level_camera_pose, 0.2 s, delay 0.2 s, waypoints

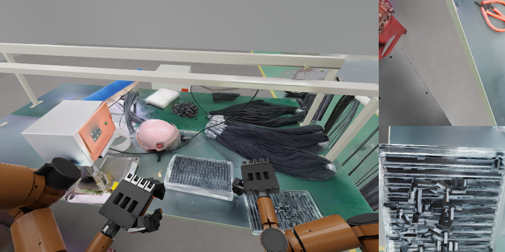R 276 708 442, 9 99 11, -65 14 -74, 23, tips -95 -80 143, -91 -106 143, -63 -118 139, -38 -90 42, -19 -109 35. L -118 628 301, 37 92 17, -17 -11 98, 41, tips -94 77 146, -98 118 149, -73 135 148, -37 90 43, -18 109 35. Base. Head 0 39. Camera 787, 0 63 78, 100 0 0
R569677361509599511435514426023t500500500i500500500m500500500r500500500l500500500 L471657325537592517483489598041t500500500i500500500m500500500r500500500l500500500 B500500500 E500500

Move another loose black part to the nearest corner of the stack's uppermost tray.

R563677361508599512437514423022m499499500l499500499 L470657326536592517482489598040m499501500r499500499
